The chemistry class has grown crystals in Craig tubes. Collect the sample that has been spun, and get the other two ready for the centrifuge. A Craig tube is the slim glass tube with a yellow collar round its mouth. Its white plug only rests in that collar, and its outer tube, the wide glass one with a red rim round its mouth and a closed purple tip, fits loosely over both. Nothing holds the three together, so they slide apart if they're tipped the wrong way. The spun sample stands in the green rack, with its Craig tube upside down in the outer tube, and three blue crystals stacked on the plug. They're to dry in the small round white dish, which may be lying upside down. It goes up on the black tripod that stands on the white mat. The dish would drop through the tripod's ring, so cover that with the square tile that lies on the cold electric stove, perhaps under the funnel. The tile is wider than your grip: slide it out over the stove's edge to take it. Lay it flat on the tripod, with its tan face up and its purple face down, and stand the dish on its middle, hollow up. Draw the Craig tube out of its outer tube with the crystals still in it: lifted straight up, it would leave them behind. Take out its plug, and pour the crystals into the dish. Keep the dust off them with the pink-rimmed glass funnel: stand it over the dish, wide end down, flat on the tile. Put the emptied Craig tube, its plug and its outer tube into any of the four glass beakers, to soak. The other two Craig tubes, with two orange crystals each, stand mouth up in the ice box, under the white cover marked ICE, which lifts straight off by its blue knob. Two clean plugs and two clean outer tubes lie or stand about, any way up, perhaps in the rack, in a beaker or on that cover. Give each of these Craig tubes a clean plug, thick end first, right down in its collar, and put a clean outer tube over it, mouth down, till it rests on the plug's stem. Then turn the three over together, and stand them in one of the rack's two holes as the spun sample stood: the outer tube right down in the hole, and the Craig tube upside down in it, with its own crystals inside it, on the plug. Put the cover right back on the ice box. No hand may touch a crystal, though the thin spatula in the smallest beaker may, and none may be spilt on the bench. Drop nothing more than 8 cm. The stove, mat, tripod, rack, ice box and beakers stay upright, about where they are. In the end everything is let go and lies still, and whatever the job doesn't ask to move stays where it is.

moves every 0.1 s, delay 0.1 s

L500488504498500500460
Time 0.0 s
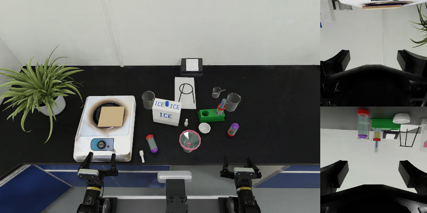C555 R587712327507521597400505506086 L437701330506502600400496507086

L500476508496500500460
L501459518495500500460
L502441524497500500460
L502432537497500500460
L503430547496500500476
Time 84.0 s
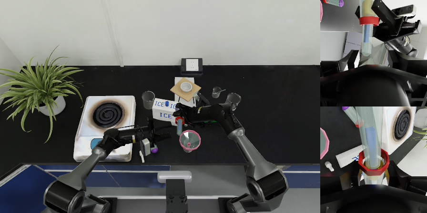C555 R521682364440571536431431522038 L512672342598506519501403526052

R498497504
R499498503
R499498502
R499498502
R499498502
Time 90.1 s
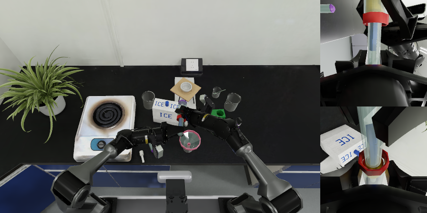C555 R523674364440551561437422504038 L525674341599503515504400497022

R505488501520503499490 L503498497518502502490
R505488501520503498490 L503498498518502502490
R504489500520503498490 L503498499518501503490
R503490499521502498490 L503498500518501503490
R502490498521502498490 L503498502518501503490
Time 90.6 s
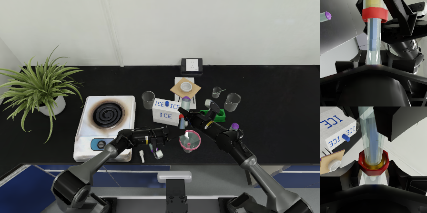C555 R525667362442532575440421487038 L526673339599504512507404472022

R502491497520502498490 L503497503518500503490
R501493497517502497490 L503496504516500502490
R500496498515502497490 L502496504514500502490
R499496497516502496490 L502496505515500502490
R499495495517502496490 L502495505516500502490
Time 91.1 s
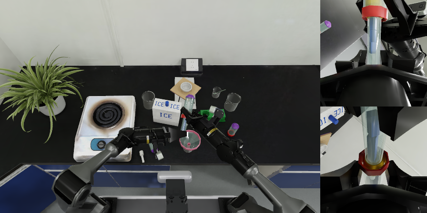C555 R528662360445512582441425472038 L527673339599505509509413452022

R498493493519502496490 L502493505518501501490
R497493492519502496490 L502492505518501500490
R496494491519502496490 L502491506518501500490
R494495491519501495490 L501491507517501501490
R493496491517500495490 L500491507516500501490
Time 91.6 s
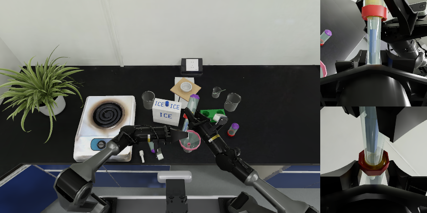C555 R530657357450492586441430459038 L528672338600506506509426434022

R491498491516499495490 L500491507515499501490
R489499496511498494490 L499492506510499500490
R489499501506497494490 L499493507506498499490
R490498506503497493490 L499494507503498498490
R491495510502497494490 L499494507503497498490
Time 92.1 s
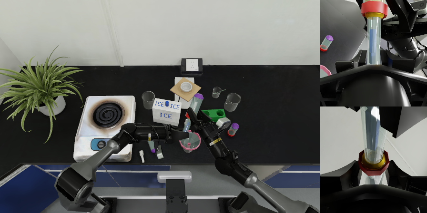C555 R532653356453479586441435452038 L529671338600508504508435425022

R491492513502496494490 L498494507502497498490
R491491514502496494490 L498494508502497498490
R490491515502496494490 L498494509501497498490
R489495517500496493490 L498494508501497498490
R489499519499496493490 L498493507501497498490
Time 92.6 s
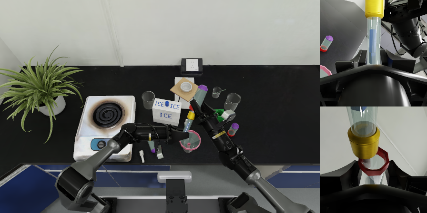C555 R535644359453475585443436449038 L529672338600508503508436424022

R489501520498496493490 L498492507501497498490
R489506515498496493490 L498492507501497498490
R489507515497497493490 L498492507501497498490
R490507515497497494490 L498492507501497498490
R490507516497497494490 L498492507501497498490
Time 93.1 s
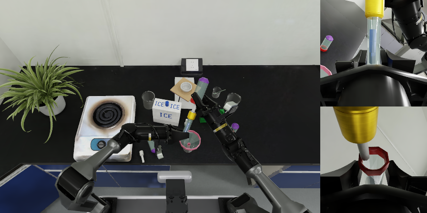C555 R536638364451476584443436448038 L529672338600508503508435424022

R490510514497498494490 L498493506501497498490
R490513514497498494490 L498494506501497498490
R491513515496499494490 L498495504
R493512516496499494490 L499495503
R493511516496499494490 L499496503
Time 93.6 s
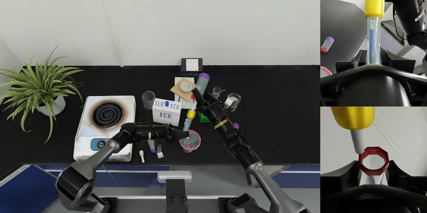C555 R536636366450476583444436448038 L529671339600508505508435424022

R492513515496499494490 L499496503
R491515514496499494490 L499496502
R491517512496499494490 L499496502
R492518512496499494490 L499496502
R492518512496500495490 L499496502
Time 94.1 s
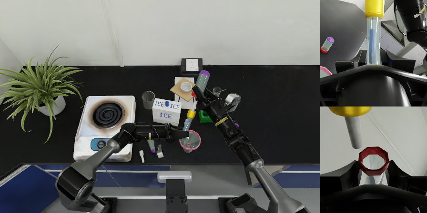C555 R536634367449476583444436447038 L529671339600507505508435424022

R492518511496500495490 L499496502
R492517511497500495490 L499497502
R492517511497500495490 L499497501
R492517511497500494490 L499498500
R491518511496499495490 L499498500
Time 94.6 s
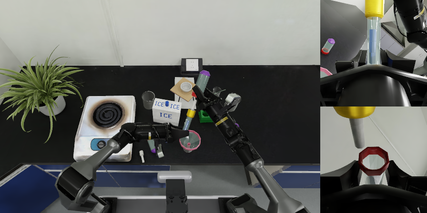C555 R537634367449477583443437447038 L529671340600507506509436424022

R491518511496499495490 L499498500
R492517511496499495490 L499498500
R492517511497500495490 L499498500
R492517511497500495490 L499498500
R492517511497500495490 L499498499
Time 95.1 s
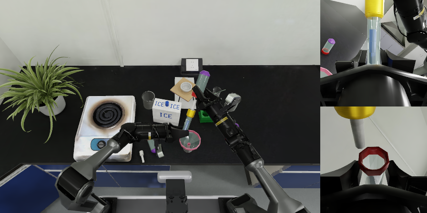C555 R537635367449477583443437447038 L529670340600507506509436424022

R491517510497499495490
R491517510497499495490
R491517510496499495490
R491517510496499495490
R491517511497499495490
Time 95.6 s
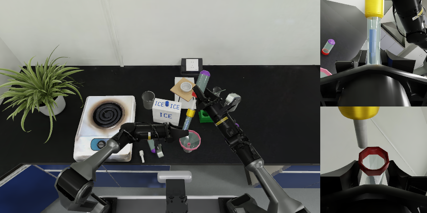C555 R537635367449477583444436447038 L528670340600506506509436424022

R492517511497500495490
R492517511497500495490
R492517511497500494490
R491517510497500495490
R491517510497499495490
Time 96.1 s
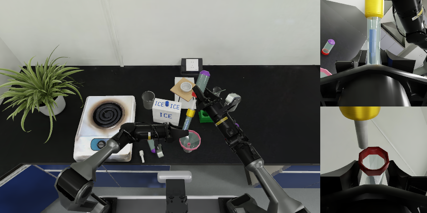C555 R537635367449477583443437447038 L528670340600506506509436424022

R491517510497499495490
R491517510496499495490
R491517510496499495490
R491517510497500495490
R492517511497500495490
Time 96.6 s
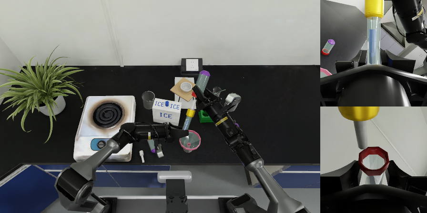C555 R537635367449477583444436447038 L528670340600506506509436424022

R492517511497500494490
R491517510496499495490
R491517510496499495490
R495513516496500495490
R498508522496501495490
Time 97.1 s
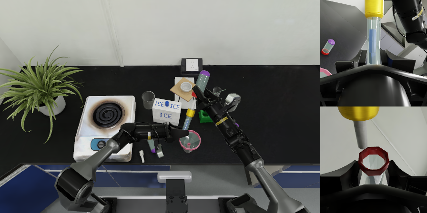C555 R537634367449477583444436447038 L528670340600506506509436424022

R502508526493502497490
R503511527489504500490
R508520528484506504490 L500502501501500501490
R513528531480509507490 L500503502
R518534532478510508490 L501512508506499503490
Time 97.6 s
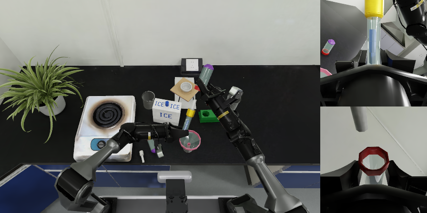C555 R540631372453480586446430454038 L528670340600506506509436423022

R520537533478511509490 L501521514510498506490
R523539534478511509490 L502530520512497508490
R525539534479512509490 L502537523513497510490
R526540534479512510490 L502532519511498509490
R526539533480512510490 L501525514508498507490
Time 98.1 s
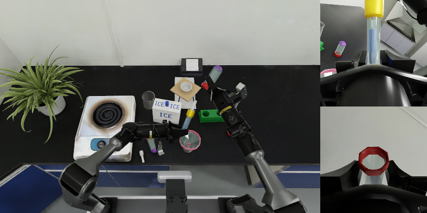C555 R552641383471497596458411484038 L529679346599513511516450415022

R528540534480513511490 L500515507505500505490
R531541534480514512490 L500509503503500503490
R532542534480515514490 L500506501
R532541533481515515490 L500505500
R532539532482514516490 L501505499
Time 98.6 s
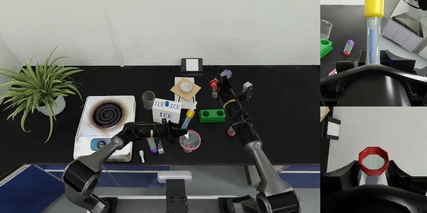C555 R566654393489516598482403514038 L529681348598515513518454413022

R532538531483513517490 L501505499
R531537529484513518490 L500505499
R530536527485512518490 L500505500
R530535525486512519490 L500505499
R530534524487511521490 L501505499
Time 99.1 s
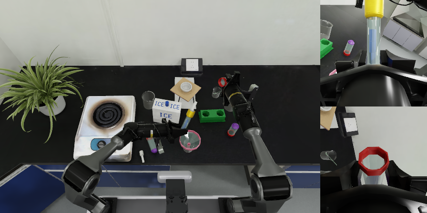C555 R578664402499532595515407532038 L529681349598515513518454413022

R528533523488510522490 L501505499
R527533522488509523490 L500505499
R525533520488508523490 L500505499
R524533519489507524490 L500505499
R521533517489506525490 L500505499
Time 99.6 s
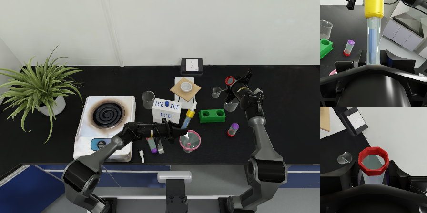C555 R590676411499545589555426538038 L529681349598515513518454413022

R519533516489505526490 L500505499
R516533515489503527490 L501505499
R514532514490502528490 L501504499
R511531512491501529490 L500503499
R508530511491500529490
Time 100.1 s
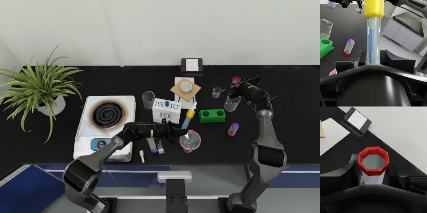C555 R600687418489552585583459536038 L529682349598515513519454413022

R503529509491498530490
R500527507492496531490
R494525502493495525490
R489523499495494519490
R484514496497493511490
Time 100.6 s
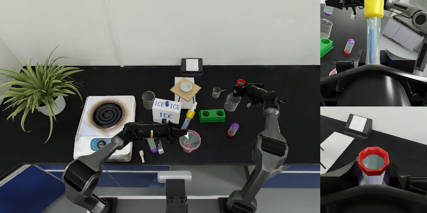C555 R608698424475550583595495532038 L529682348598516513519454413022

R481506494497493507490
R480503492497492505490
R480503491497492504490
R480503491497492504490
R480503491497492504490
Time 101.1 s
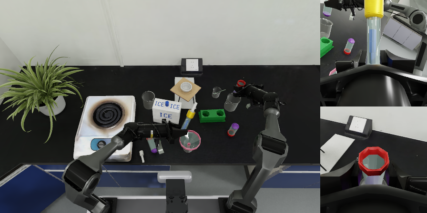C555 R608700425473549583595498532038 L529683348598516512519454413022

R480503491497492504490
R480503491497492504490
R482503492497493504490
R484503492497494503490
R484503493497494503490
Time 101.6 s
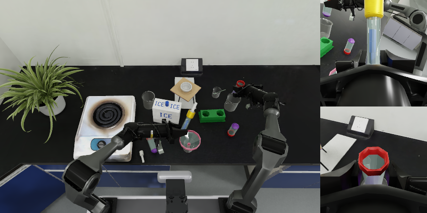C555 R607700424471549582594500533038 L529683348598516512518454413022

R484503493497494503490
R484502493497494503490
R484502493497494503490
R484502493497494503490
R484502493497494503490
R484502493497494503490
R486502494498495503490
R490501496499497502490
R494500497
R496498498
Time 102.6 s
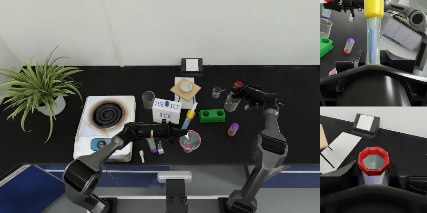C555 R604702423467550580593503537038 L529683348598516512518454413021

R496497498
R496496499
R496496499
R496495499
R496495499
R496496499
R496495499
R496495499
R497496499
R502509501500498499490
R505520503
R508526504
R507529503
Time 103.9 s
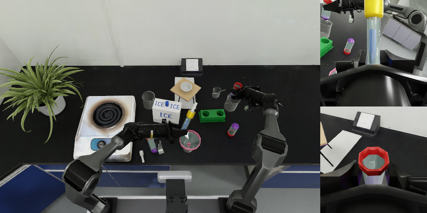C555 R605705423466551579592502538038 L529683348598516512518454413021

R505526501
R502521500500500500490
R501516500
R501512500
R500510500
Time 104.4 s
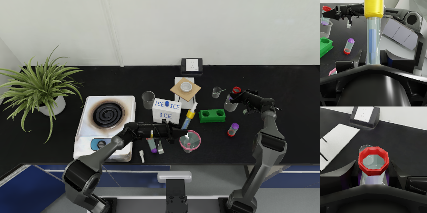C555 R606714424467551579592502538038 L529683348598516512518454413021

R499510499
R499511499
R498512499
R498511499500498501490
R497508499
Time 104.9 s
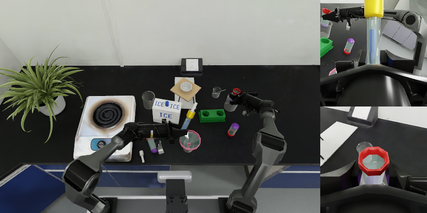C555 R607717424468551580593501537038 L529683348598516512518454413021

R497504499
R498502498
R498502498
R498502498500498501514
R498502498500498501512
R498502498499498501510
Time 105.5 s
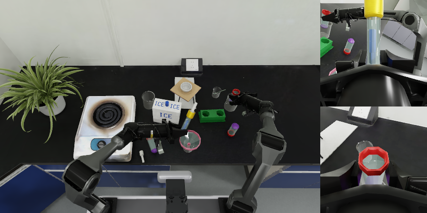C555 R607718424468551580593501537043 L529683348598516512518454413021

R498502498
R498502498
R498502498
R498502498
R498502498
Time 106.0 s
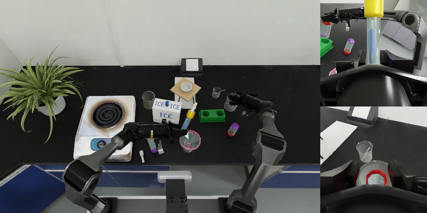C555 R607718424468551580593501537049 L529683348598516512518454413021

R498501498
R498501499
hold
hold
hold
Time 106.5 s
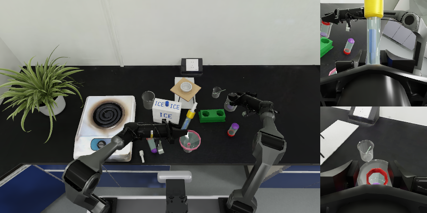C555 R607719424466551579592502538049 L529683348598516512518454413021

R500486500501500500500
R501473500
R497466495503497492500
R493462490506493484500
R487464484508489478500
R481469480509486475500
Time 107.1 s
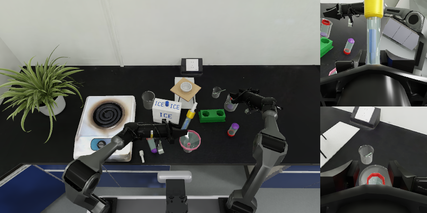C555 R606709422468552579590492542049 L529683348598516512518454413021

R477475475508484474500
R476478473508484474500
R475478472508484474494
R475479471508484473494
R476480472509485473500
